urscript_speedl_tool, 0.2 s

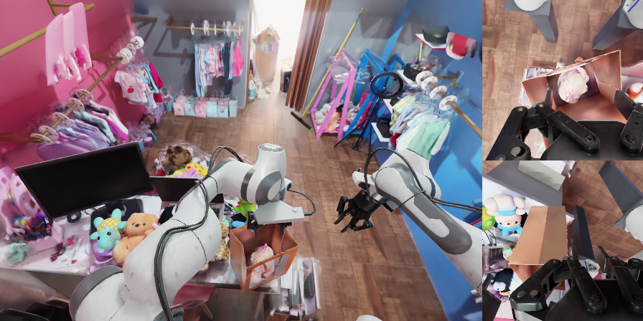R 381 788 454, -43 88 -20, 41 0 -91, 32. L 114 785 415, 6 97 -26, -100 4 -9, 87. Camera 1163, 2 71 70, 100 -2 0

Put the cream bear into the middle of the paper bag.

halt
